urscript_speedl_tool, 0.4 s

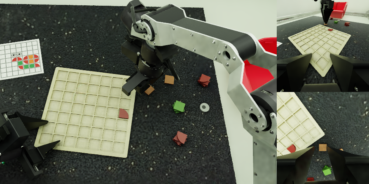R 85 664 351, 1 100 0, 69 0 73, 38. L -140 677 221, 64 58 50, 59 4 -81, 54. Camera 691, 9 89 44, 100 -10 0

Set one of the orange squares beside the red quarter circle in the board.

speedl(in_tool([0.002, 0.006, 0.020, 0.00, 0.00, 0.00]), a=5) # right
rq_move(145) # right
speedl(in_tool([0.000, 0.000, 0.000, 0.00, 0.00, 0.00]), a=5) # left
rq_move(103) # left
